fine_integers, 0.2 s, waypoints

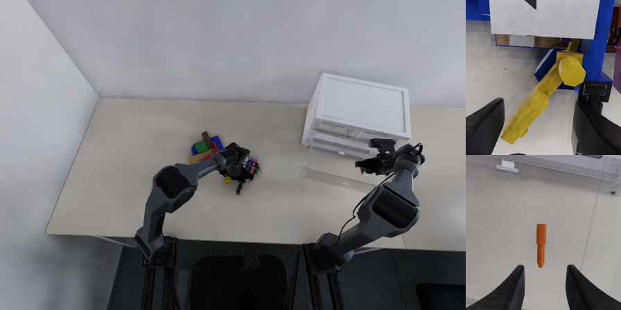R 301 -491 138, 25 0 -97, -5 -100 -1, 32. L 287 34 55, 3 5 -100, -33 -94 -5, 56. Camera -93 13 992, 46 2 -89, 3 -100 -1
30136,-49128,13847,-31127,875,-3951,3198,28676,3392,5473,-30461,5216,-399,5558

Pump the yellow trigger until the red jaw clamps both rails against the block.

30118,-49129,13851,-31135,857,-3940,3202,27685,2811,3983,-30769,5568,-34,8030
